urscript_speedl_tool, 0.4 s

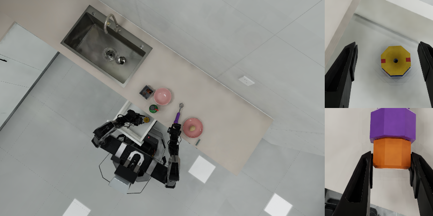R 104 1426 -60, 11 77 62, 95 10 -30, 28. L -160 1458 -7, 74 68 -2, -14 12 -98, 49. Camera 1478, 0 100 6, 100 0 0

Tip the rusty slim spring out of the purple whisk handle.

speedl(in_tool([0.041, 0.019, -0.082, 0.83, -0.49, 0.34]), a=5) # right
rq_move(255) # right
speedl(in_tool([0.146, -0.046, 0.059, 0.42, 0.27, 0.90]), a=5) # left
rq_move(125) # left
